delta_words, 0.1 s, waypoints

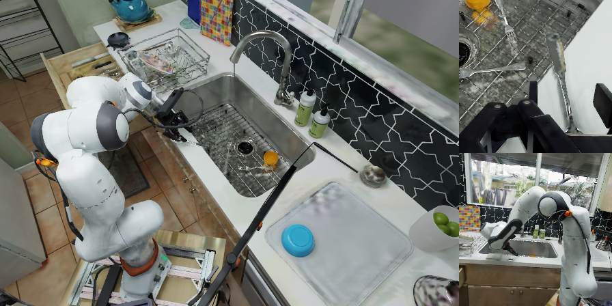R -185 951 776, 66 70 -26, -36 0 -93, 55. Camera 1238, 0 81 58, 100 0 0

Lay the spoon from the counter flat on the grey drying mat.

R left 1 down 1 near 2 tipaway 0 close 1
